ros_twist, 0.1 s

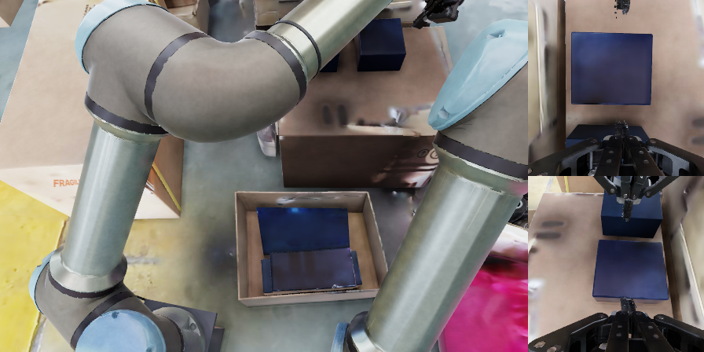R 791 -191 447, -4 46 -89, 99 15 3, 2. L 767 -33 449, -2 -3 -100, -99 -14 2, 0. Camera 81 -4 1058, 39 16 -91, 18 -98 -9

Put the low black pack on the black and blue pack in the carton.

right_twist: {linear: {x: -0.003, y: -0.003, z: -0.040}, angular: {x: 0.02, y: 0.03, z: -0.04}}
right_gripper: {position: 0.002}
left_twist: {linear: {x: -0.006, y: 0.001, z: -0.049}, angular: {x: -0.01, y: 0.02, z: 0.02}}
left_gripper: {position: 0.000}
